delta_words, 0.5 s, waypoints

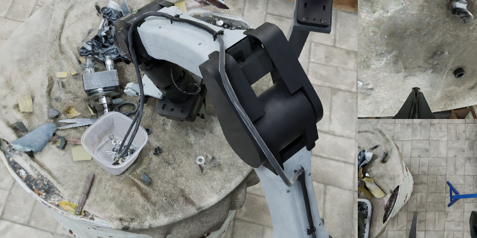R 40 470 788, -49 87 9, 19 1 98, 98. L 39 744 374, 41 91 -5, 35 -11 93, 3. Camera 792, 0 90 43, 100 0 0

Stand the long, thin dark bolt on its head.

R right 0 L right 6 down 11 away 10 tipnear 7 ccw 4 tipright 6 close 3
